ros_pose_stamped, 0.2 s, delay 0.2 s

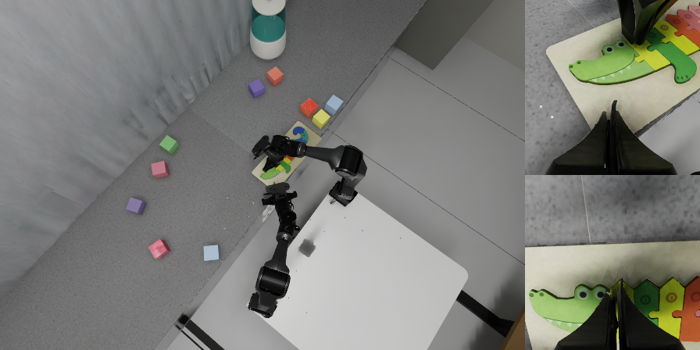R 310 -193 24, 11 0 -99, -6 -100 0, 0. L 237 -109 17, 63 -45 -63, -61 -79 -5, 0. Camera 80 183 1365, 17 -22 -96, -79 -61 0
right_pose: {position: {x: 0.3099, y: -0.1928, z: 0.0239}, orientation: {x: -0.998, y: 0.029, z: -0.057, w: 0.001}}
right_gripper: {position: 0.0000}
left_pose: {position: {x: 0.2375, y: -0.1086, z: 0.0172}, orientation: {x: 0.850, y: -0.303, z: 0.414, w: 0.118}}
left_gripper: {position: 0.0000}

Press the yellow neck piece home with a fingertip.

right_pose: {position: {x: 0.3062, y: -0.1931, z: 0.0313}, orientation: {x: -0.998, y: 0.029, z: -0.054, w: 0.000}}
left_pose: {position: {x: 0.2375, y: -0.1074, z: 0.0153}, orientation: {x: 0.853, y: -0.301, z: 0.411, w: 0.113}}
